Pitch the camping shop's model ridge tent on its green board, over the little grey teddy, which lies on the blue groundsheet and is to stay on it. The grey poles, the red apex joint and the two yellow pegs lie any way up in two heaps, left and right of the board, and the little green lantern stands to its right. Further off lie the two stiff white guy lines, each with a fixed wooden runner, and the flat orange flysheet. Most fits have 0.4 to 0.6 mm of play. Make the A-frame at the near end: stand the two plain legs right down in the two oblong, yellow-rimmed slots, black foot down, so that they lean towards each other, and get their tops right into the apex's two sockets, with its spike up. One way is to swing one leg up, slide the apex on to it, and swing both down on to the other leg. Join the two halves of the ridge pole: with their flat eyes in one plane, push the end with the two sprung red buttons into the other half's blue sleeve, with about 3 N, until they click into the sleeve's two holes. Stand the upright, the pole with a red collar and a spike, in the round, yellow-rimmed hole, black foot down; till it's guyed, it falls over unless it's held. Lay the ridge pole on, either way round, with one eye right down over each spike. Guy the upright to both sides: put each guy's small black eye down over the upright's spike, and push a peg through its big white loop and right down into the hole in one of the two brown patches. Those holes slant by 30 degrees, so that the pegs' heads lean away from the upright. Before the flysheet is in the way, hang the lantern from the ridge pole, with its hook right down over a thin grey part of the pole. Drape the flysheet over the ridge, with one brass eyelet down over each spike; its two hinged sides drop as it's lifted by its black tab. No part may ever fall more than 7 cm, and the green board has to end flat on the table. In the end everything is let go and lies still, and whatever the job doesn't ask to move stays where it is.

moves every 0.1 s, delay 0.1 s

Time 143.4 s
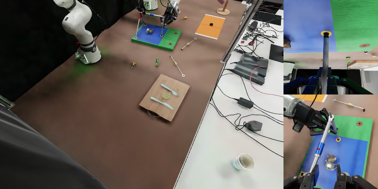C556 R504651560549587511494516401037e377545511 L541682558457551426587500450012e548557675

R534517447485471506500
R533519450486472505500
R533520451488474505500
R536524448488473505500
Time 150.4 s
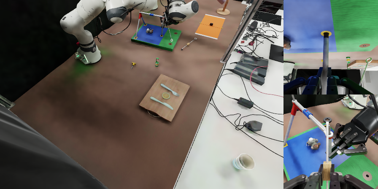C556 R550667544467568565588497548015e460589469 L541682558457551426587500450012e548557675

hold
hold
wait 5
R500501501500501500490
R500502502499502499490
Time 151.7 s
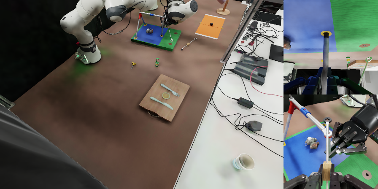C556 R550669545468569565589497546015e459588470 L541682558457551426587500450012e548557675

R501508501
R500508500
R500508500
R500508500
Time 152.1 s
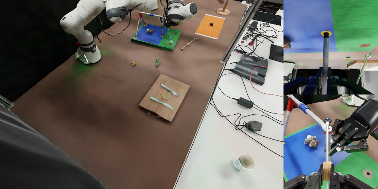C556 R550672545469569565589497546015e460590470 L541682558457551426587500450012e548557675

R500508501
R501508501
R501508501
R500505500
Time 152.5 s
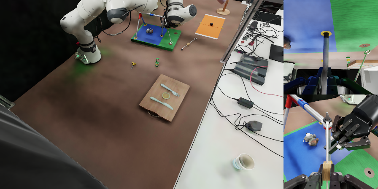C556 R550675545469569565589497546015e460591469 L541682558457551426587500450012e548557675

R500502500
R501499500
R501499500
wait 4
R500500500500500500516
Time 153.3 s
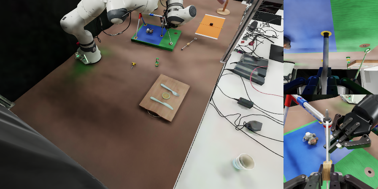C556 R550675545469569565589497546015e460591470 L541682558457551426587500450012e548557675

R500500500500500500516
R500500500500500500516
R500500500500500500507
hold
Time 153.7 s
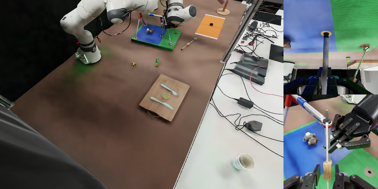C556 R550675545469569565589497546031e460591470 L541682558457551426587500450012e548557675

hold
hold
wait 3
R501497497
R502495495
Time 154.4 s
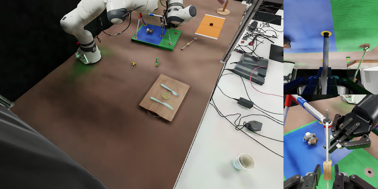C556 R550675545469569565589497546030e460591469 L541682558457551426587500450012e548557675

R504489489499501502500
R505486485497503504500
R503486480489510509523
R499488478482516514523
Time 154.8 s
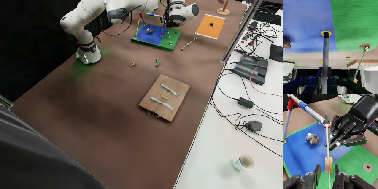C556 R552671539468570564591503541031e460590470 L541682558457551426587500450012e548557675

R490492479477521517521
R485496478474524519511
R480503476474526518500
R479504477475526516500
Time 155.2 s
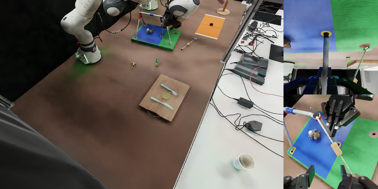C556 R548668529467581548593536503054e456581474 L541682558457551426587500450012e548557675

R475506476474528514500
R474508474472530513500
R472510475471531511500
R471510476472531509500
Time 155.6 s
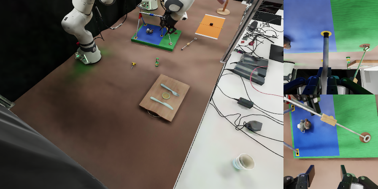C556 R537671519464589529572546448054e449571479 L541682558457551426587500450012e548557675

R471511476473530506500
R471510476473530504500
R470511476472531502500
R468512475471533501500
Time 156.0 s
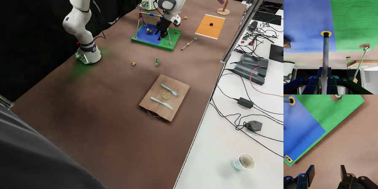C556 R525675509464593508533521408054e442562485 L541682558457551426587500450012e548557675

R468513474472533499500
R470513475473531497500
R470514475472531495500
R468514475471532493500
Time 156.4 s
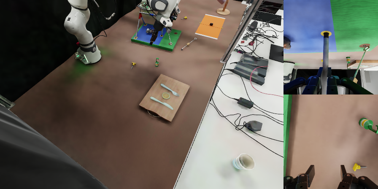C556 R512680498463592486485479403054e435556490 L541682558457551426587500450012e548557675

R468514476472531491500
R469514476472530489500
R471513477474528488500
R473513479475526487500
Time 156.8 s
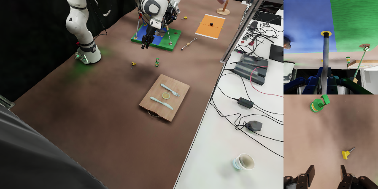C556 R498686488463586465441449437054e431554494 L541682558457551426587500450012e548557675

R474514479475525485500
R474515478474525484500
R474516480474525482500
R477516479474524481500
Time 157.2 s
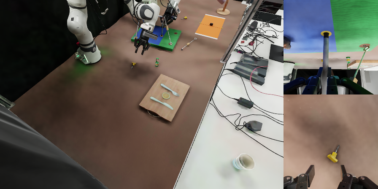C556 R487692479464577447414450487054e431554496 L541682558457551426587500450012e548557675

R481515483477520481500
R484515485479518483500
R491510490485513487500
R495507492490508491500
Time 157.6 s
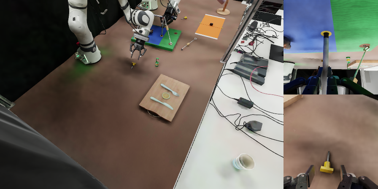C556 R479698473465566434406477526054e434556500 L541682558457551426587500450012e548557675

R499502497496504495500
R498499498
hold
hold
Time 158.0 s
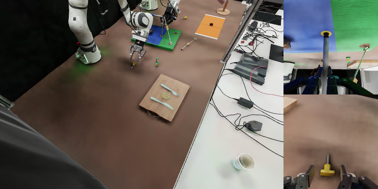C556 R478700471465564431407484532054e436558501 L541682558457551426587500450012e548557675

hold
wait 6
R500503499
R499505497
R498507496
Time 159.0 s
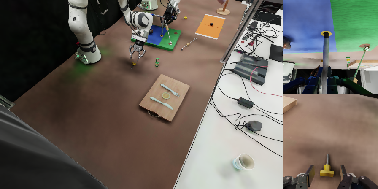C556 R478700471465564432407484533054e435557501 L541682558457551426587500450012e548557675

R499508495
R499507496499500500500
R499507495
R499507496
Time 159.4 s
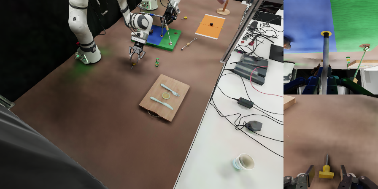C556 R477702470465564432407484533054e437558501 L541682558457551426587500450012e548557675

R500506496
R500507497
R501508499
R501509500e506506507
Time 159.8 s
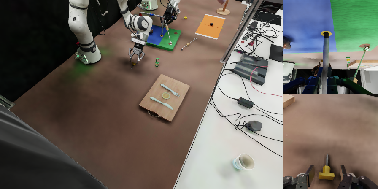C556 R476705469465564432407484533054e438560501 L541682558457551426587500450012e548557675

R502508499e506506508
R501507500
R501504500499500500460
R501502499499500500460
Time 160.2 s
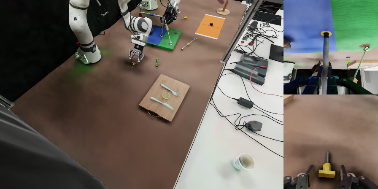C556 R477707469465564431407484533052e440561503 L541682558457551426587500450012e548557675

R501501500500500500460
R501500500500500500460
R501500499500500500467
R501500499500500500467
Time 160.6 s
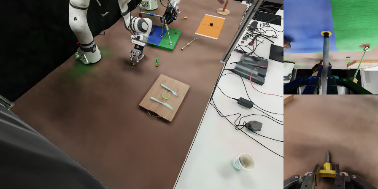C556 R477708469465564431407484533033e440561503 L541682558457551426587500450012e548557675

R501500499500500500467
R500500500
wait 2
R500497500
R500493500
R500483500
R499475500
R504468504504503496490
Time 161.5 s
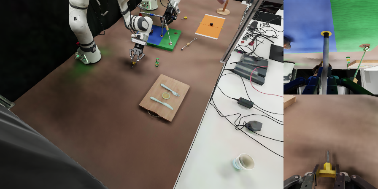C556 R477704468465563431407484533033e437559502 L541682558457551426587500450012e548557675

R510465507508505492490
R527465514515509485490
R539469521520513480490
R550478526522515480490
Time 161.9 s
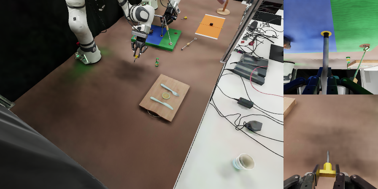C556 R486689473471579445409495541033e425550497 L541682558457551426587500450012e548557675

R553484528521515482490
R557491531522516484490
R558492532522516485490
R560495531523516487490
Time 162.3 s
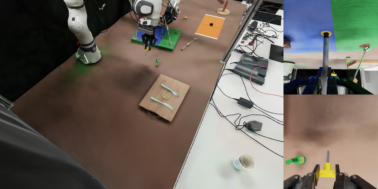C556 R509682485487597479421503561033e421549493 L541682558457551426587500450012e548557675

R561496534524516488490
R560498535525516489490
R560498533525516490490
R558502535527516492490
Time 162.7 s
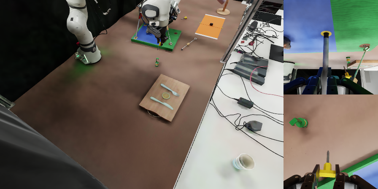C556 R535680498504599514439491578033e430553491 L541682558457551426587500450012e548557675

R558504535528516493490
R552508534529516494490
R547510534530516495490
R531510525524511496490
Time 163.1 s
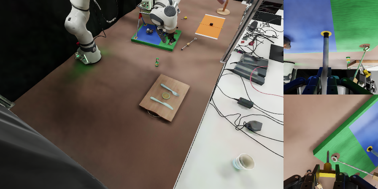C556 R557683512520585549457462582033e443563487 L541682558457551426587500450012e548557675

R519509515516507497490
R506502508507503499490
R502497505
R500497501
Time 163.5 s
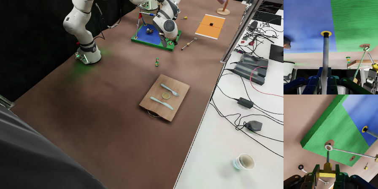C556 R563686518528573563463448577033e449569482 L541682558457551426587500450012e548557675

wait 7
R500503502
R500505504499500499490
R500506504
R500506504
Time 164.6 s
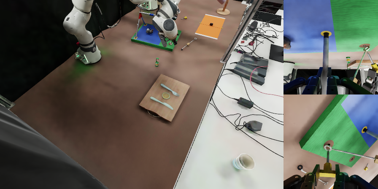C556 R563686518528573562463449577033e449569482 L541682558457551426587500450012e548557675

R500506503
R500507503
R500507504
R499507504
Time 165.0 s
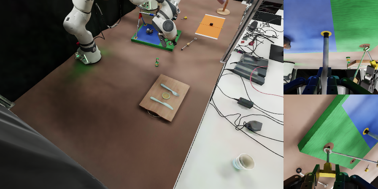C556 R562689520528573562463449577033e450570483 L541682558457551426587500450012e548557675

R499507503
R500507503
R500507504
R500506504
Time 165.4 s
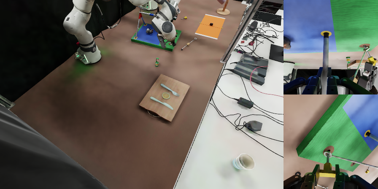C556 R562692521528573562463449577033e451571483 L541682558457551426587500450012e548557675

R500507504
R500507504
R499507504
R499508503
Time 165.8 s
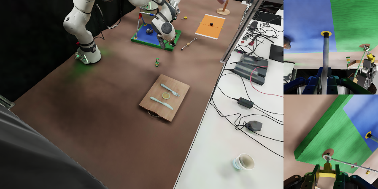C556 R561694522528573562463449577033e451572483 L541682558457551426587500450012e548557675

R499507503
R499507503
R499507503
R499506502
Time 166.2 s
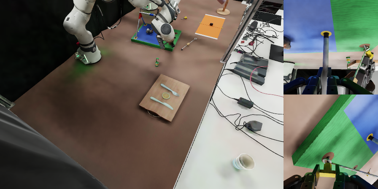C556 R561696523528573562463449577033e452573483 L541682558457551426587500450012e548557675

R500504502
R500504502
R500504502
R500504502
R500504502
R500504502
R500504502
R500504502
R500504501500500499516 L501501501501500500524
